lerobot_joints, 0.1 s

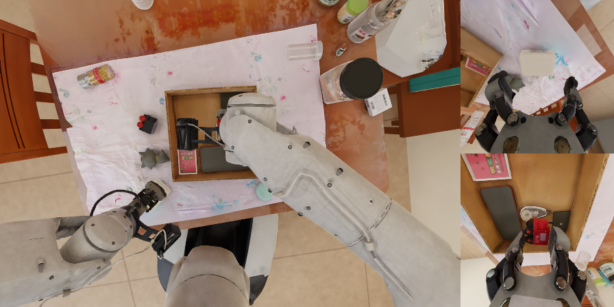R joints 8 -88 -27 -66 -7 -34 53, 434 50 107, -3 17 -98, 98 18 0, 48. L joints -32 -46 70 -136 55 -17 -36, 187 234 83, -2 -3 -100, -85 53 0, 104. Camera 444 44 706, -13 -2 -99, 18 -98 0
{"right_j1.pos": 8.0, "right_j2.pos": -88.1, "right_j3.pos": -27.2, "right_j4.pos": -65.6, "right_j5.pos": -6.8, "right_j6.pos": -34.2, "right_j7.pos": 52.5, "right_grip.pos": 40, "left_j1.pos": -31.6, "left_j2.pos": -45.6, "left_j3.pos": 70.1, "left_j4.pos": -136.4, "left_j5.pos": 54.5, "left_j6.pos": -16.7, "left_j7.pos": -36.1, "left_grip.pos": 86}

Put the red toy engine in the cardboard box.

{"right_j1.pos": 5.0, "right_j2.pos": -90.4, "right_j3.pos": -25.2, "right_j4.pos": -64.7, "right_j5.pos": -9.1, "right_j6.pos": -33.3, "right_j7.pos": 53.7, "right_grip.pos": 4, "left_j1.pos": -31.6, "left_j2.pos": -45.6, "left_j3.pos": 70.1, "left_j4.pos": -136.4, "left_j5.pos": 54.5, "left_j6.pos": -16.7, "left_j7.pos": -36.1, "left_grip.pos": 87}
